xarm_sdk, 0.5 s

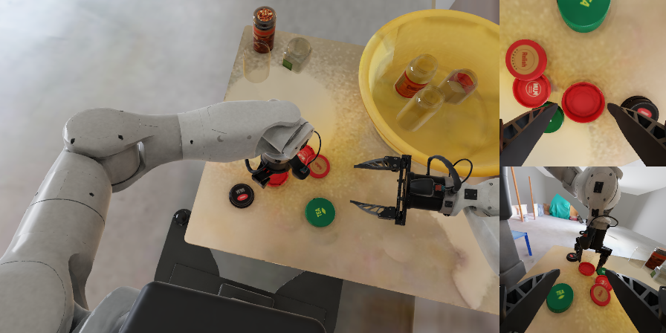R 354 -199 152, 0 96 -29, 99 5 16, 76. L 392 -11 38, -1 -1 -100, -86 50 0, 82. Camera 103 -9 860, 32 7 -94, 22 -98 0
right.set_servo_cartesian([353.8, -199.1, 152.3, 151.2, -70.6, 120.5])
right.set_gripper_position(788)
left.set_servo_cartesian([392.0, -10.7, 38.3, 180.0, -0.6, -120.2])
left.set_gripper_position(846)

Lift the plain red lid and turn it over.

right.set_servo_cartesian([353.8, -198.9, 152.2, 151.2, -70.6, 120.5])
right.set_gripper_position(791)
left.set_servo_cartesian([391.1, -9.8, 16.5, 179.8, -0.5, -120.0])
left.set_gripper_position(656)
